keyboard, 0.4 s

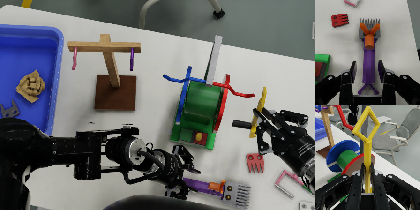R 233 793 285, -48 34 81, 84 -9 54, 12. L 95 969 159, 64 76 -11, -19 1 -98, 46. Camera 1034, 0 93 36, 100 0 0

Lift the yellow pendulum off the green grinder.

R> d1 f25 s27 k6 l1 x12 L> a20 r30 w21 i8 q5 j1 x7
